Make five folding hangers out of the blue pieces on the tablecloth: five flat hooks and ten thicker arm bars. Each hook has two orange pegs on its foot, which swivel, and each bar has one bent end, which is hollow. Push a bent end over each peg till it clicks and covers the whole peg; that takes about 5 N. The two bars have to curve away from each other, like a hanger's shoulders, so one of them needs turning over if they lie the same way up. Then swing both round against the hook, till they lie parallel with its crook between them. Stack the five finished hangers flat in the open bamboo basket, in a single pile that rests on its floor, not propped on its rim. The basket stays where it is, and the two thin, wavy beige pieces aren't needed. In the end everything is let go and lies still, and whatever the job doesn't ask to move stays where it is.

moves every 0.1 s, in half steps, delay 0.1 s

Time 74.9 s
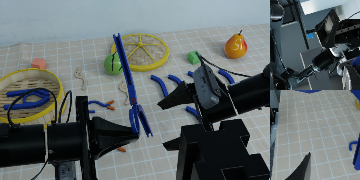C545 R513610335413549498498501600099 L500593316594521525485460590005

R498496502 L473516490604520563496
R498496502 L470520498607524570496
R498496502 L466528509606532576496
R498496502 L463532519604536580496
R500496502 L458542536599540583496
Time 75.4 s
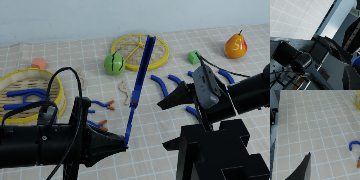C545 R513610335413549498499501600099 L495598317584544530530414541005

R500496502 L456550550595546586496
L452558566584552587496
L450564578574554589496
L454562578561552582496
L459556575552550572496
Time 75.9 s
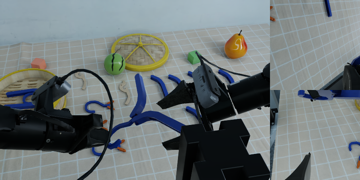C545 R513610335413549498499501600099 L486610329563570535578442476005

L467544562538540556496
L475530549530532543496
R492502499 L483516532520520527496
R486502498 L489506521514512516496
R466508499 L494500511509506509496
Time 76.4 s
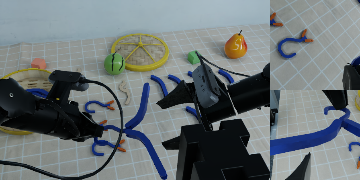C545 R512610335412548498498501600099 L481617337550579535582470451005

R447516502 L497498508505502505496
R429524504 L497498508505500505496
R421526505 L499496508
R415528504 L499496508
R413530504 L503494505
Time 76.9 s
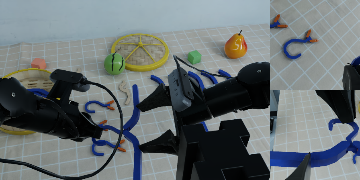C545 R499612335412548498499501600099 L480618338547580536582475449005

R421528503 L504494503
R429528502 L504494503
R453524501 L502496500
R472518500
R486514500502498498467
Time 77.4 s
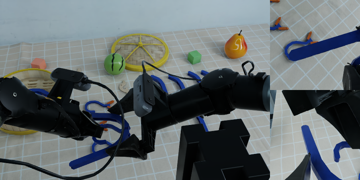C545 R486615335412548499499502600099 L481617338548580537582475448005

R494512501502498498467
R498512502502498498480
R500510500503498496494 L496500499
R500512500503498496494 L496500499
R500510502502498498494
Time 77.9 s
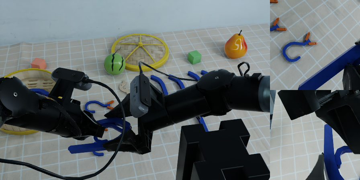C545 R485616335412548499499502600071 L481617338548579537582474448005

R500510500502498498505
R500510500
R500510500
R500508500
R502508500
R502506498
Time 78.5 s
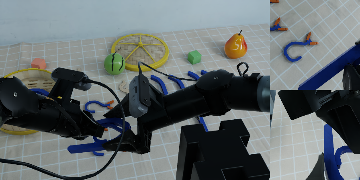C545 R485616335412547498499501600071 L481617338548580537582475449005

R502506500
R502506500
R502506498
R500506498
R502506498
R502504500
R502504500
R500504498
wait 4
R502502500498500498526
R502502500498500498526
R502502500498502500516 L499498504
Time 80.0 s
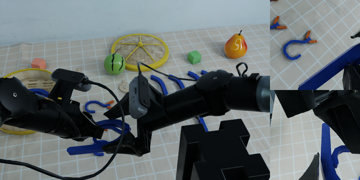C545 R485618335413550498497500600094 L481617337548580536582474448005

R498486502 L499502506
R495480503499504506500 L499504506
R496478501497502506500 L499504506
R496480501 L499504506
R496482501 L499504504
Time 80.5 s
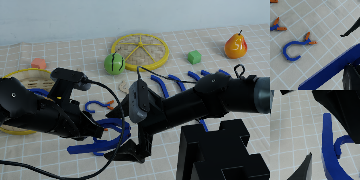C545 R486619335414550498498501600096 L481616338548579537582475448005

R496484499 L500504502
R516480498 L500504502
R538474499
R560472503498500498460 L498504502
R574482505497502492460 L495502503
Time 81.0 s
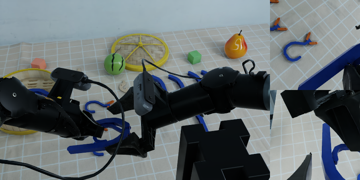C545 R489612336412547499499501600083 L481617338548580537582475448005

R564508519493510481460 L484506516498496502496
R546530533488516472471 L470510528497494504496
R542554561484532459484 L445516549495490507496
R545562583481546451494 L426522564495486509496
R552576613484566445500 L405528581492486511496
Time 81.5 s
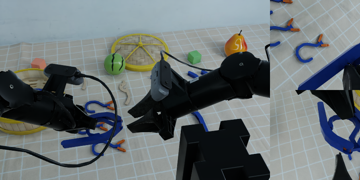C545 R499615342422562505513509599035 L473619346543581539586476456005

R560584630488580444500 L390534591490486513496
R563584640497588453500 L381536598492490515496
R562582642504590460500 L376538601492492515496
R561578640512588473500 L376538601496498516496
R557574640519584482500 L375538599498500514496
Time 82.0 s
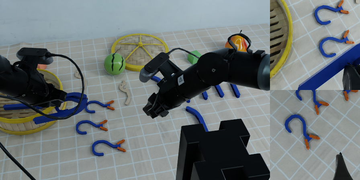C545 R513632368461584537570501572035 L448627369532586539592481466005

R553570637525576494500 L377538597502504514496
R549566634528568502500 L379536596504506517496
R543558621525556510500 L393532586504508517496
R539552611522546515500 L404530575504508515496
R528540585518532515500 L428538554504508513496
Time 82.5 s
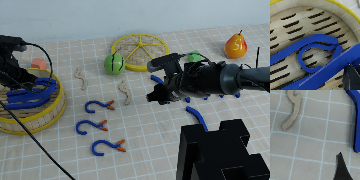C545 R524646393487577563596493528035 L424635391524587543593491465005

R519532563512522514500 L446548537503508508496
R508520540509510509500 L469538518501506506496
R503512523505502505500 L482522510
R498508512 L493504505
R497508506 L495494503
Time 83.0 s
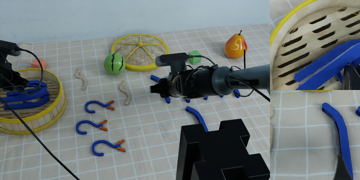C545 R527649401489572569599499516035 L417643396522588542593495463005

R497510504 L498492502
R499510504 L498492500
R499508504 L498494500
R500506502 L498494500
R500504502 L498494500
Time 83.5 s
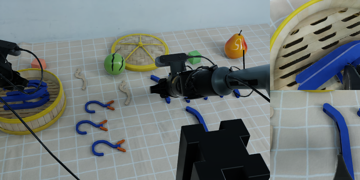C545 R527650402489572569598498518035 L417643396522588542593495462005

L498494500
L498496500
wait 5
L502506498
L502516498
L500532498
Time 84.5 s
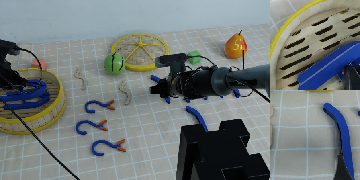C545 R527650402489572569598498518035 L417643396522588543592496462005

L500548498
L500548498
L500544498
L500530498
L500522498
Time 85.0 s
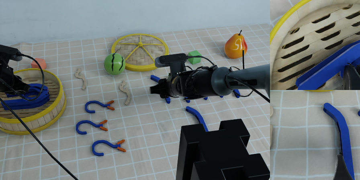C545 R527650402489572569598498518035 L417648396522587544592496462005

L501518496498500500514
L501516496496500499508
L501518496
L501518494
L501514496
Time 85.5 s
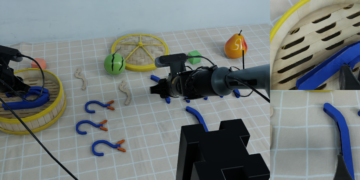C545 R527650402489572569598498519035 L417648397522587544592496462013

L501510496
L501508496
L500504498
hold
hold
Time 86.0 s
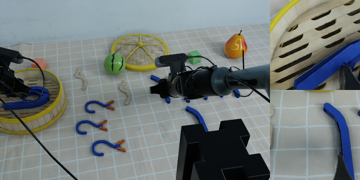C545 R527650402489572569598498519035 L417650396522588543592495462013

hold
hold
L502474500
L502450498
L509420495498496500515
L518396490494492499515
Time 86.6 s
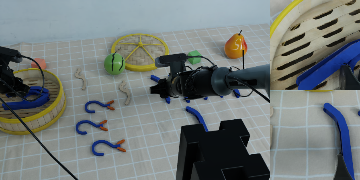C545 R527650402489572569598498519035 L416646396521588542593495463020

L540406475482474497508
L567426459472460496500
L596452439464438499500
L612464427461422504500
L621496418472412510500
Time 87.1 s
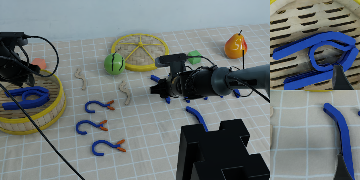C545 R527650402489572569598498519035 L430633388510595529599491495028

L622524412482408516500
L613556419499414518500
L603572432514422518500
L584568451522438513500
L568556465527452508500
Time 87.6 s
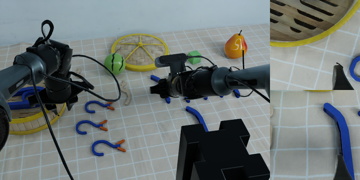C545 R527650402489572569598498519035 L454646370483596521586504550027

L543530484522472503500
L523512493516484500500
L508500501510494499500
L504496501506498501500
L502492502
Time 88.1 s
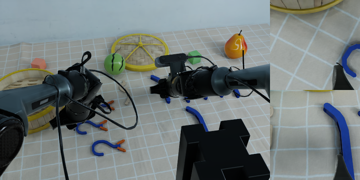C545 R527650402489572569598498519035 L459651368478594527578501562028

L502492500
L502492500
L502492500
L502492500
L502494500
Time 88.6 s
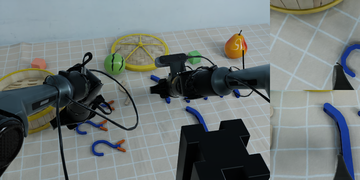C545 R527650402489572569598498519035 L459650368477593528579501562028

L500498500
hold
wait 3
R499512504 L499514504
R499524510 L497528508
R498544516 L495552509
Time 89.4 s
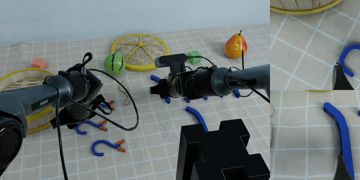C545 R527652402489572568598497519035 L460650368478593530579499561028

R495556520 L493572509
R496548514 L493566505
R497534508 L493552503
R497514506 L494530501
R500504502 L494518501
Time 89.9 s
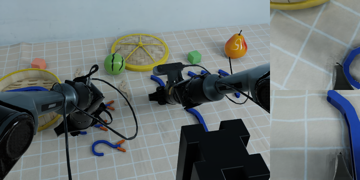C545 R526661404488572568598498519035 L460660370478593530580499560028

L492514499
L492512499
L492512499
L492512497
L494510497
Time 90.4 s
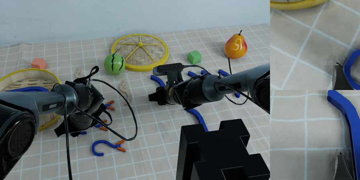C545 R526661405488572568598498519035 L459661370478593530579500561028

L498506500
hold
hold
hold
hold
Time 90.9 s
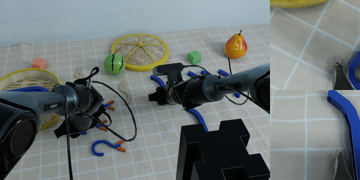C545 R526661405488572568598498519035 L459661369477593529579500561028

R500500500500500500465 L500498500500500498472
R500500500500500500465 L500498500500500498472
R500500500500500500480 L500498500500502500487
R500500500500500500489 L502498500500502500492
R500500500500500500489 L502498500500502498492
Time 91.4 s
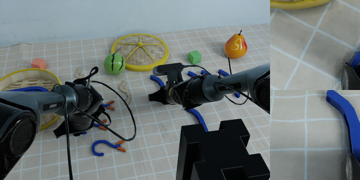C545 R526661405488572568598498519011 L459661370478593529579500561009

R500500500500500500489 L502498500500500498492
R500480500 L500478498
R500460500 L500456498
R499436494501496496490 L500438498500502500492
R497418492503494494490 L500428500
R496418475507482481490 L502446500499506504492
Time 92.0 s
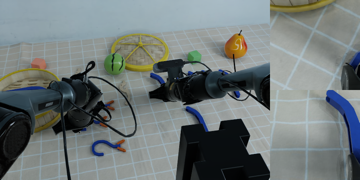C545 R526654404488573568598497521011 L459655369479593529580499560009

R496426461510472469490 L504466499499512506492
R490418432517454450490 L509478495498522512492
R489410409524440435490 L513480494498530516492
R489394391530428421490 L518478490497542522492
R491380383534420416490 L518476486494552527492
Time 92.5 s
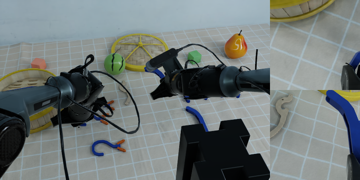C545 R524635391487567573579462548011 L461650369477592531588505548009

R491374379539418411490 L521474483493566537492
R491374378543418411490 L523472479492576543492
R492376376546420416490 L527468478489586551492
R492376376548422418490 L532466476488594555492
R493382382549428426490 L534464475487600563492
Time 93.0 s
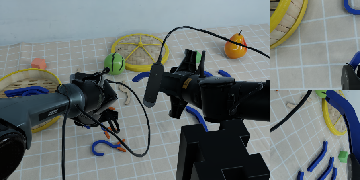C545 R520606366474551582506416554011 L468646366472587539594533495009

R494386388548432430490 L536464475486604567492
R496406404542444443490 L536464475487604573492
R497422423537454453490 L536464475487604575492
R498444447524470471490 L536464475487602579492
R501460468517482482490 L538464475488602581492
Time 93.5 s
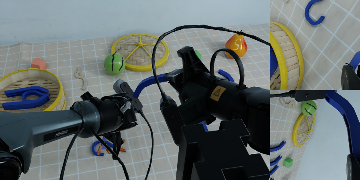C545 R517587347458540581457412521011 L477640360467578554541563434008

R500476484509490491490 L538466475490598583492
R501484492505496497490 L538468475492598586492
R501488496 L538472477491594590492
R501490496 L538472477493592592492
R500490498 L538474477497588594492
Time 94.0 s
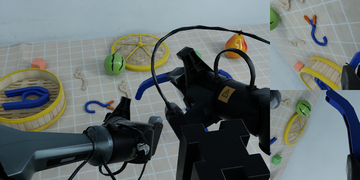C545 R517585345457539581452414516011 L486636355471564571452554431008

R500490498 L538474477498588597492
R502492498 L538476477500584599492
R500496498 L538478477504580600492
L538478477506574598492
L537482479508570596492
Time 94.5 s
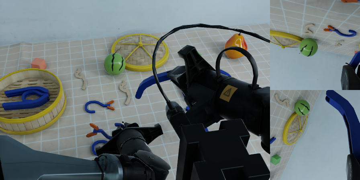C545 R517584345456539581453413516011 L494633350481550585403502477008

L533486482510562588492
L531490482510554582492
L524492485510544572492
L522492487511538564492
L516492490511530552492
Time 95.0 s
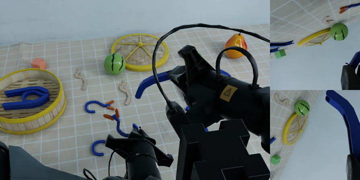C545 R517584345456539581453413516011 L501631346492540591411456512008

L513492492510524542492
R496508499498500498490 L509494495510518532492
R492514501499500496490 L505494497508512525492
R490520501499500494490 L502496498508506517492
R488524500497500492490 L500496498506504513492
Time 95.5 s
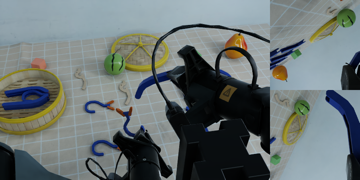C545 R517584345457539581452414516011 L503631345497536593426437522008

R490520501497500493490 L498494500505502509492
R494514501 L498494500505502507492
R496510499 L498494500505502507492
R496510499 L498494500505500505492
R496510499 L498494500505500505492
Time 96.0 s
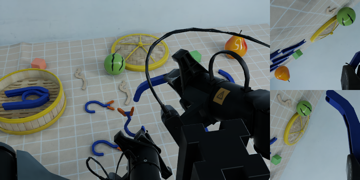C545 R516585345457540581450415516011 L503630345497535594427435522008

R496510499
R496508499
R498506500
hold
hold
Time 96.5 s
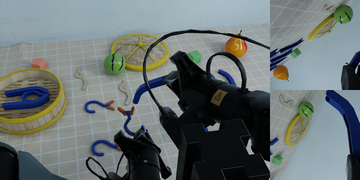C545 R516587345458541581449415516011 L503630345497534594428434521008

hold
R500504500
R498508502500502498490
R496510501
R496512501498502498490
R498508500
R498504500
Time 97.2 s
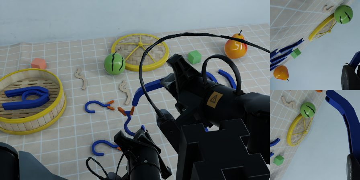C545 R515588345459542581448417517011 L503630345497534594428434521008

hold
hold
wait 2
R498502502
R498504502500500498490
R496506501
